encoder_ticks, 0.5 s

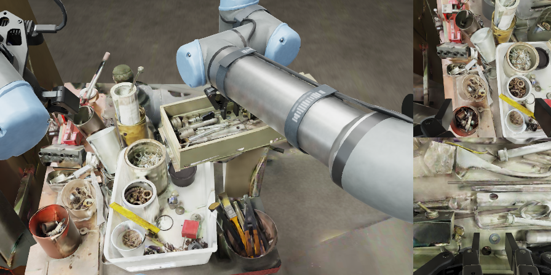R joints -58 -105 -85 -79 90 190, 577 -42 241, 1 0 -100, -37 93 0, 30. L joints -45 -53 -111 -85 70 41, 368 308 417, 48 0 -88, 0 -100 0, 87. Camera -106 19 854, 69 0 -72, 1 -100 1
1391,855,1076,1145,3072,4210,30,1537,1451,787,1077,2849,2510,87

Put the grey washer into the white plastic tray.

1392,853,1070,1150,3072,4210,30,1537,1451,787,1077,2849,2510,88
